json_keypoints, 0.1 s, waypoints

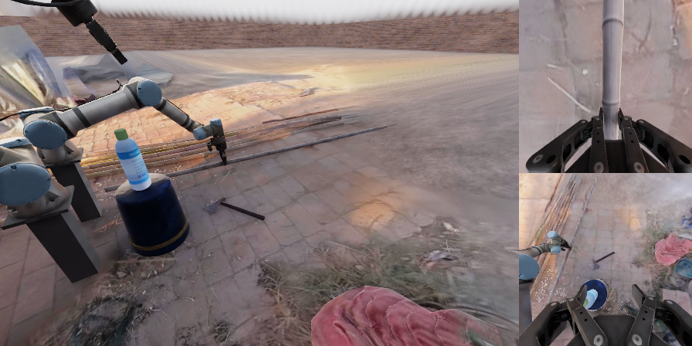R 368 -250 790, 48 2 -88, 4 -100 -1, 88. L 820 237 90, 7 -1 -100, 18 98 0, 28. Camera 353 -1073 848, 43 74 -52, 86 -50 0
{"right": {"points": [311.0, -252.2, 895.5, 366.4, -195.9, 790.4, 370.3, -303.3, 789.8]}, "left": {"points": [811.0, 238.5, 210.0, 824.2, 260.4, 90.3, 815.8, 213.7, 90.3]}}

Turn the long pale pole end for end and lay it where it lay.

{"right": {"points": [311.0, -252.2, 895.5, 366.4, -195.8, 790.4, 370.3, -303.3, 789.9]}, "left": {"points": [823.6, 235.4, 210.2, 833.0, 244.2, 90.4, 829.2, 224.2, 90.4]}}
